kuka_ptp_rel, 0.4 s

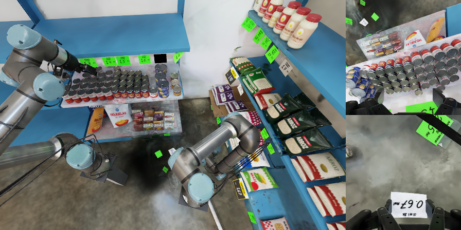R joints 49 1 115 -205 -90 31, 353 -437 56, -1 0 -100, 95 31 0, 64. L joints 72 -127 112 -102 -81 -16, 369 371 938, 49 1 -87, -1 100 1, 88. Camera -109 -200 1453, 53 13 -84, 24 -97 0

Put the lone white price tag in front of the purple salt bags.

R: PTP_REL {A1 6.16, A2 -10.03, A3 2.42, A4 7.66, A5 0.02, A6 13.73}
R: GRIP(53.7)
